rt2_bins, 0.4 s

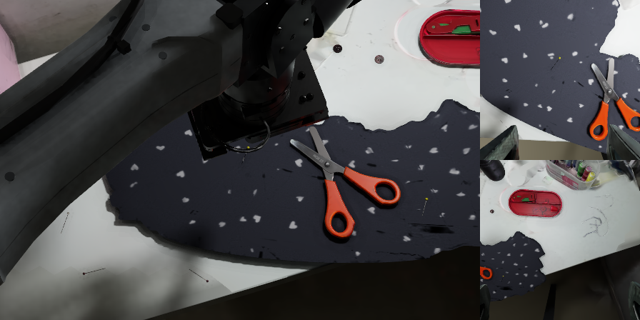R 279 -271 312, 47 1 -88, 3 -100 0, 98. L 264 52 149, 16 8 -98, 35 -94 -2, 62. Camera -1 3 708, 38 10 -92, 3 -100 -9

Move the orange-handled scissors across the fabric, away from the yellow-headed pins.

0 128 128 128 128 128 128 0 126 102 102 124 138 142 95
